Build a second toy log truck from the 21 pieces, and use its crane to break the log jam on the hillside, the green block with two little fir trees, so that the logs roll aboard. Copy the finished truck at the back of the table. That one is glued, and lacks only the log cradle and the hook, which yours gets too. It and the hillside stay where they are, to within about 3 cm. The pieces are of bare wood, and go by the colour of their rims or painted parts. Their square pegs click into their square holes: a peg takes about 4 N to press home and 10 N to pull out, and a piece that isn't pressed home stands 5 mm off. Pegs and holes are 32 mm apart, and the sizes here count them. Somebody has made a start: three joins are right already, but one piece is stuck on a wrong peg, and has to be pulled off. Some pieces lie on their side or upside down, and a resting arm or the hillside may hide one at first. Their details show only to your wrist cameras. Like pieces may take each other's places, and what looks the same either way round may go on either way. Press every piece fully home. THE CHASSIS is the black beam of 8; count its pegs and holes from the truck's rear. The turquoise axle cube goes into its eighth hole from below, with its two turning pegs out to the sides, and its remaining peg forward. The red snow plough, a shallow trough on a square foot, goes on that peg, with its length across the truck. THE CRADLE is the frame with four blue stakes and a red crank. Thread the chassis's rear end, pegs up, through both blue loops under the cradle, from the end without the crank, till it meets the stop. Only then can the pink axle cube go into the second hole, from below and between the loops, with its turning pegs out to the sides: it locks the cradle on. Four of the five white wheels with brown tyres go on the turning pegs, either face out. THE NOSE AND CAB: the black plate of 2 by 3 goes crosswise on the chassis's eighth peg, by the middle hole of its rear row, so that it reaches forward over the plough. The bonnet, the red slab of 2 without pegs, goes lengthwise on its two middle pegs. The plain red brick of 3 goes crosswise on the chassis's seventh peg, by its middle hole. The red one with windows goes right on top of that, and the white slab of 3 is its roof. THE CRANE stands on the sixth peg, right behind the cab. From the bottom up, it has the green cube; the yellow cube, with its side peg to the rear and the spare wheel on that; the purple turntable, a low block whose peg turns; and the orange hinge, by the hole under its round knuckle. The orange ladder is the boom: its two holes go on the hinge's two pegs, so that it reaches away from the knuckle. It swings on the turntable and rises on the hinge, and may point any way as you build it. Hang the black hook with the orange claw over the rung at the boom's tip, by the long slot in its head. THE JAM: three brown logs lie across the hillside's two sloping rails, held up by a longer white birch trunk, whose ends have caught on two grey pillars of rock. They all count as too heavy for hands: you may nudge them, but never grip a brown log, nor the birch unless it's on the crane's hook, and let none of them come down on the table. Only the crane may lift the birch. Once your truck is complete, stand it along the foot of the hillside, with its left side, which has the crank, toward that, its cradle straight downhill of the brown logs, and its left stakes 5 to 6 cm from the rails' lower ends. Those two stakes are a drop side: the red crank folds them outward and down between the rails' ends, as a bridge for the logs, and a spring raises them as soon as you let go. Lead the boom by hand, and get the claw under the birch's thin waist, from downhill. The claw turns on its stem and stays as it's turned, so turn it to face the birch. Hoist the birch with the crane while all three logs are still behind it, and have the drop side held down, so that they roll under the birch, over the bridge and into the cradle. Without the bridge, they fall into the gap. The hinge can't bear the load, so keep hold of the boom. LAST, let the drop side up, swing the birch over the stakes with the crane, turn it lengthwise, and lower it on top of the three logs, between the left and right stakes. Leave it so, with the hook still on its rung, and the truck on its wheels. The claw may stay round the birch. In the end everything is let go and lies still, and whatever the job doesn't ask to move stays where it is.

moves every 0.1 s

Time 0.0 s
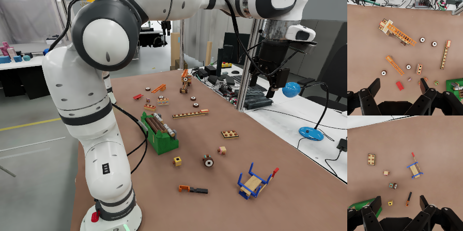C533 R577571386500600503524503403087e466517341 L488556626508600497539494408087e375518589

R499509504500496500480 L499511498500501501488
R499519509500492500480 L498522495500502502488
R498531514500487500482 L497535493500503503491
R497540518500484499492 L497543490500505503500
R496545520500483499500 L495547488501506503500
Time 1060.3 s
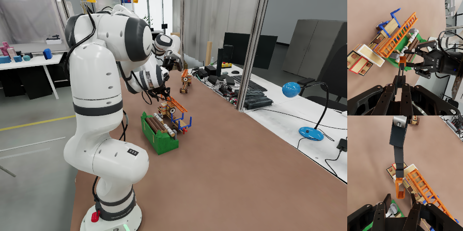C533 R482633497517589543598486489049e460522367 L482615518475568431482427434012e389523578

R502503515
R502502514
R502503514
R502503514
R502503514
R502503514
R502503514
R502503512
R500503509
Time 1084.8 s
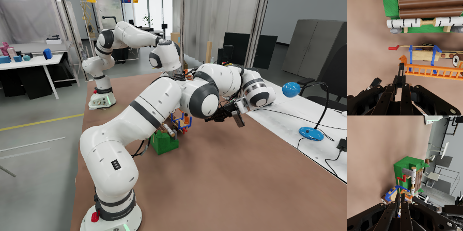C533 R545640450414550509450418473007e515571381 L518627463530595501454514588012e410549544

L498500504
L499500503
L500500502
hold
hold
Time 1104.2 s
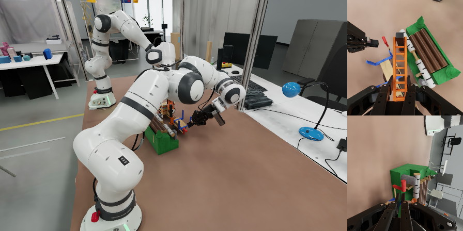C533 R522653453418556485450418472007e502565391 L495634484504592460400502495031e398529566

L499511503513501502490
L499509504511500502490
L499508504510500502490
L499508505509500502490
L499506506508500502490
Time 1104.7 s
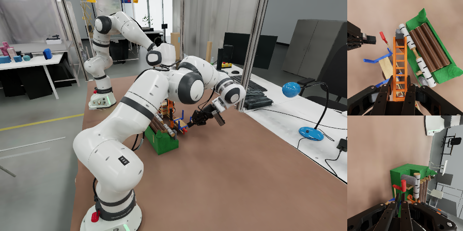C533 R522653453418556485450418472007e502565391 L496637483503595469400501495031e400530564

L499505506506500502490
L499504506505501502490
L499503506505501501490
L498503506504501501490
L498503506504501501490
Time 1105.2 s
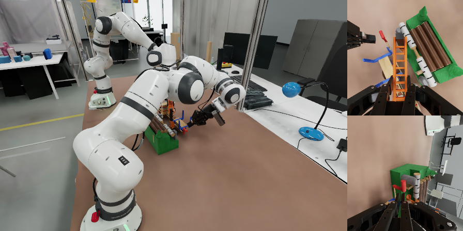C533 R522653453418556485450418472007e502565391 L496637483503595470400501495031e400531563

L498502506504501501490
L498502506504501501490
L498502506504501501490
L498502506504501501490
L498502506504501501490
L499502505504500501490
L499501504
L500500503
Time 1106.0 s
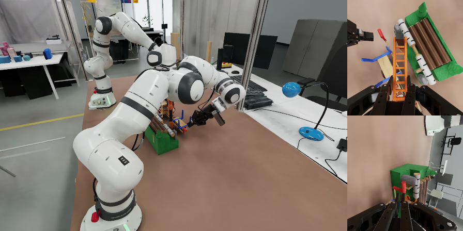C533 R522653453418556485450418472007e502565391 L495638484501596473400500495031e400531563

L500499502
L501498501
L501498501
L501498501
L501498501
L500498501
L500498501
L500498501
L500498501
L500499500500501500490
L499499500
L496499500500504500490
L494499500500507500490
L491499500499510500490
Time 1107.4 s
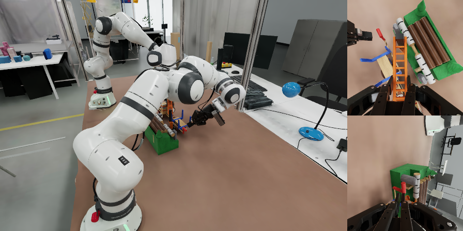C533 R522653453418556485450418472007e502565391 L495638484500597474400500497031e400531562

L490499500499511500490
L489498500499512500490
L489498501498512500490
L489498501498512499490
L489498502498512499490
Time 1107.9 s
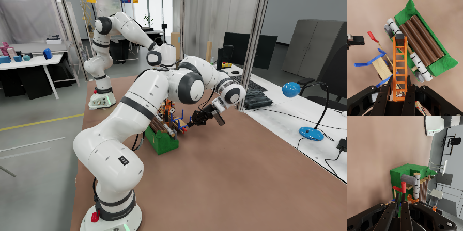C533 R522653453418556485450418472007e502565391 L492639484497597475400499509031e400531562

L489498503497511499490
L490498504497510500490
L491498505498508500490
L491498505498506500490
L493498505498505500490
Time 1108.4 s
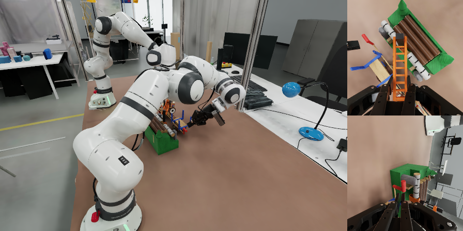C533 R522653453418556485450418472007e502565391 L490639483495597475401499516031e400531563

L494498505498504500490
L494498505497503500490
L494498505497503500490
L494498505497503500490
L494498505498503500490
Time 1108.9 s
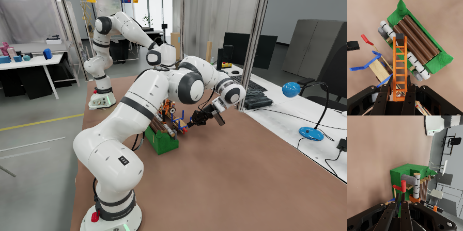C533 R522653453418556485450418472007e502565391 L490638483495597475402499518031e400531563

L494498504498503500490
L494498504498503500490
L495498505498502500490
L495498504498502500490
L495498504498502500490
L495498504498502500490
L495498504498502500490
L497499503
L499499501500501500490
L498499502
L496499503499502500490
L496499503
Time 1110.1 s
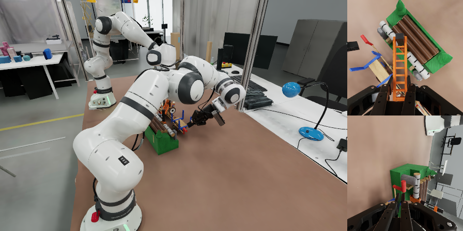C533 R522653453418556485450418472007e502565391 L490638484495597475402499519031e400531563

L496499504
L496499503
L496499503
L496499503
L496499503
L496499503
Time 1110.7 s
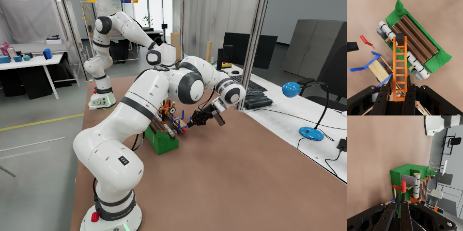C533 R522653453418556485450418472007e502565391 L490638484495597475402499520031e400531563

L497499503
L498499501
hold
L499499498
L499499497
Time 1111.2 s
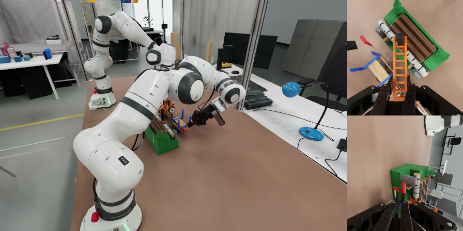C533 R522653453418556485450418472007e502565391 L489638485494597475402499520031e399530564

L500499497
L500499497
L500499497
L500499497
L500499497
L500499497
L500499497
L500500497
L500500498
L500500498
L501500496
L502500495
L502500495
L502500495
L502500495
L502500495
L502500495
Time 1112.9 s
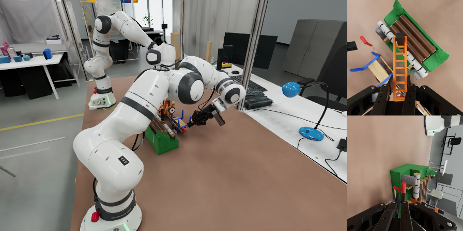C533 R522653453418556485450418472007e502565391 L489638485494597475402499520031e399530564

L502500496
L502500496
L502500497
L502501498
L502501498
L502501498
L502501498
L502501498
L502501498
L502501498
L502501498
L502501498
R498501497 L502501498
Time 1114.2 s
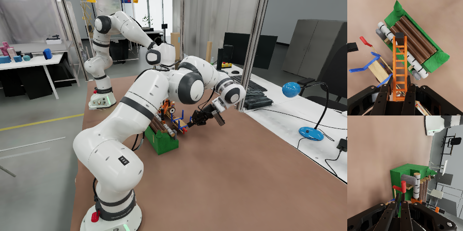C533 R522653453418556485450418472007e502565391 L489638484494596474402500520031e399530564

R495501493 L502501499
R492504492
R489506490
R488507490
R488506491
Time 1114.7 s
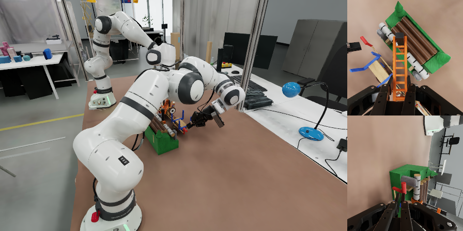C533 R521655452417554484451417474007e502565391 L489638484495596474402500520031e400531564

R489504492 L499501501
R489502492502499498500 L499501501
R491500493502499498500 L499501501
R491499493502498498500 L499501501
R492498493503498497500 L499501501
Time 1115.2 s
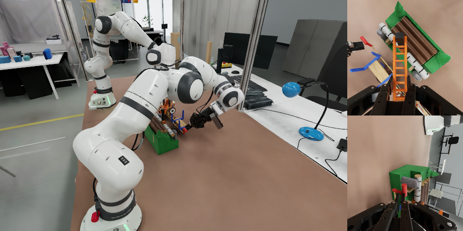C533 R519656451417554484451417474007e502564391 L489638484495596474402500520031e400531564

R493498493503498496500 L499501501
R492498492504499495500 L499501501
R491498491504498494500 L499501501
R490497489504498493500 L499501501
R489497487504498492500 L499501501
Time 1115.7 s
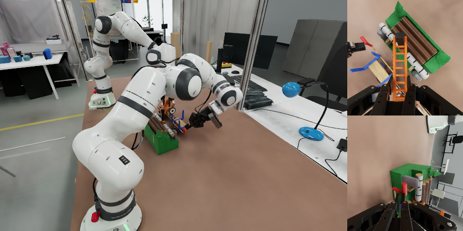C533 R518656452419557486448419473007e500561391 L489638484495596474402500520031e400531564

R488498485505498491500 L499501501
R488498483506498490500 L499501501
R487499481506497488500 L500501501
R486499479507497487500 L500501502
R484500479507497487500 L500501502
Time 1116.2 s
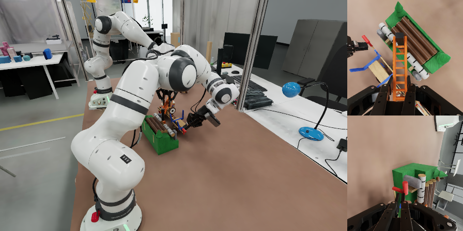C533 R516657452426566490439427468007e494551388 L489638484495596474402500520031e400531564

R484500478507497487500 L500501502
R484501477507498487500 L500501502
R485502477507498486500 L500501502
R486503477507497486500 L500501502
R487504477507497486500
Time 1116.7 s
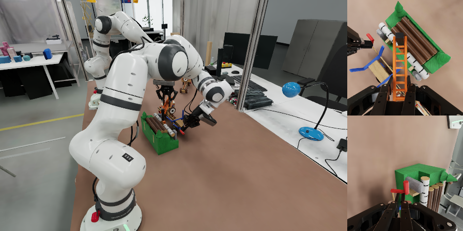C533 R513659451436576495430439464007e486541384 L489638484495596474402500520031e400531564

R488504478507497486500
R489505479507497487500
R491502480506497490500
R492502480506497490500
R493503481506497489500
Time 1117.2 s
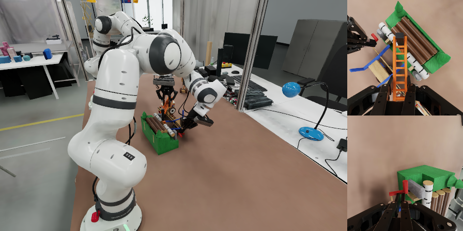C533 R511662449445583500423450460007e481534379 L489638484495596474402500520031e400531564

R494502482505497491500
R494501483504496492500
R495501483503496493500
R496501484503497495500
R497500484502497496500
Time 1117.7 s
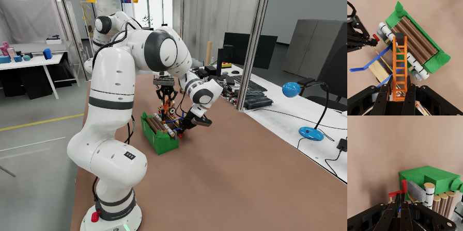C533 R510662449450587503420456459007e478531377 L489638484495596474402500520031e400531564

R497500484501497497500
R497501485501496497500
R497501486501496497500
R497501486501496497500
R497500486501497497500
R497500486501497497500
R497500486501497497500
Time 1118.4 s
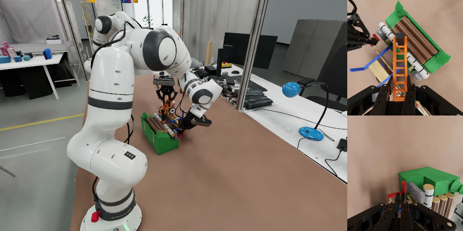C533 R510662448451587504420457458007e477531376 L489638484494596474402500520031e400531564

R498501487500497498500
R498501488500498498500
R498501489
R498500490
R498500490500498498500
R498500490500498498500
R498500490500498498500
R498500490
R498500490
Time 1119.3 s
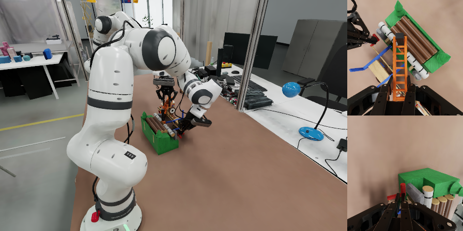C533 R510662447451587503420457457007e477530376 L489638484494597474402500520031e400531564

R498500492
R498500494
R499499497
hold
hold
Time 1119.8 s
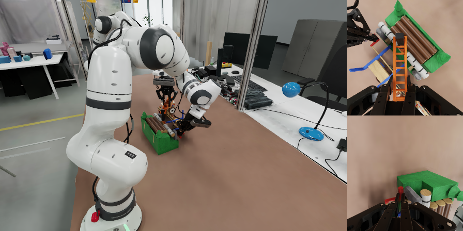C533 R509663445452588503420458456007e476529375 L489638484494597475402499520031e400531564

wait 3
L500498500499500500490
L500497500498500500490
L500494501495501501490
L500491502492501502490
L499488502489501502490
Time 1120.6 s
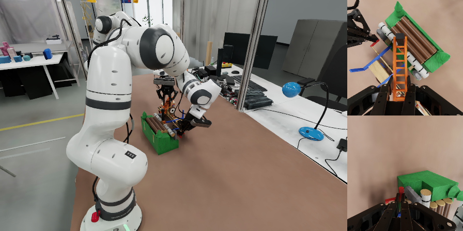C533 R509662445453588503420458456007e476529374 L490637485493596472402499521031e400530564

L498486502488502502490
L496486502487502502490
L495485501487502502490
L494485502487502503490
L494484502487503503490
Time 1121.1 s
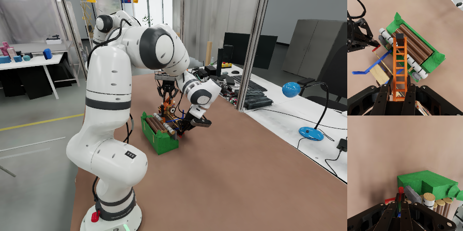C533 R509662445453588503420459456007e476529374 L490635486489591460403499524031e399529568

L494484502488503503490
L494483502488503502490
L495484500489503502490
L495484500490502502490
L495486499491502502490
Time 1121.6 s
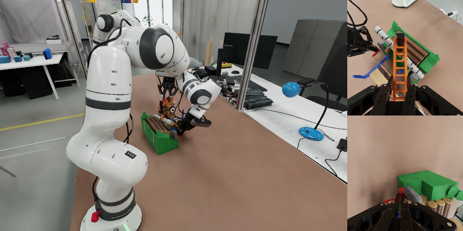C533 R509662445453588503420459456007e476529374 L489632488485586451404499529031e399529571

L496487499493501501490
L496489498494500501490
L497490497495499500490
L497491496496499500490
L497491496497499500490
